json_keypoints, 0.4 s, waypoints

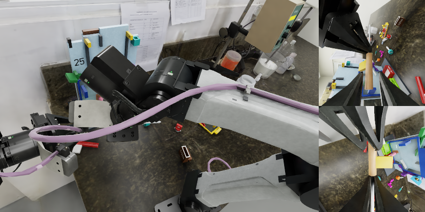R 219 -60 223, 47 18 -86, 87 -22 43, 5. L 233 5 213, 23 -96 -18, -31 10 -95, 28. Camera -34 6 597, 54 -41 -74, -41 -89 20
{"right": {"points": [162.5, -81.1, 326.4, 208.1, -57.3, 217.2, 230.3, -62.8, 228.2]}, "left": {"points": [204.8, 120.0, 233.7, 225.5, 7.5, 190.1, 240.2, 2.9, 235.2]}}

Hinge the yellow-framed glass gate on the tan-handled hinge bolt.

{"right": {"points": [162.5, -81.1, 326.4, 210.4, -57.9, 218.4, 227.9, -62.3, 227.0]}, "left": {"points": [206.3, 118.8, 235.8, 230.3, 6.7, 193.2, 244.9, 2.8, 237.4]}}
